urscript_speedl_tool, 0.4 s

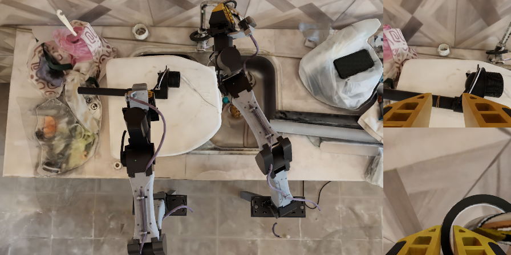R 91 956 502, -4 -15 99, 52 84 15, 9. L -158 1029 254, -8 49 87, 100 1 9, 28. Camera 1343, 0 99 14, 100 0 0

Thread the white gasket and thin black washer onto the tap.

speedl(in_tool([-0.072, -0.002, 0.022, 0.25, -0.13, -0.94]), a=5) # right
rq_move(255) # right
speedl(in_tool([0.000, 0.000, 0.000, 0.00, 0.00, 0.00]), a=5) # left
rq_move(178) # left
